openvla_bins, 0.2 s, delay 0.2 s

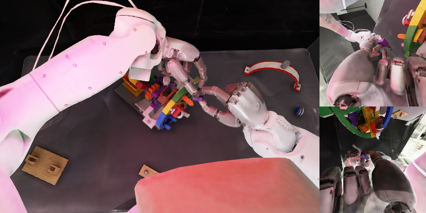R 107 -25 588, -88 -28 40, 1 80 60, 11, tips -43 -84 195, -41 -102 194, -25 -78 97, -5 -81 91, 14 -87 81. L 96 -44 577, 40 81 43, 37 -58 73, 34, tips -48 73 197, -47 115 197, -27 76 99, -5 79 94, 13 84 84. Camera 803, 0 -37 -93

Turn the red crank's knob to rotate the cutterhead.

129 123 134 113 126 148 0 128 128 128 128 128 128 128 128 128 128 128 128 128 128 128 92 119 138 170 129 142 78 129 129 128 128 128 128 128 128 128 128 128 128 128 128 128
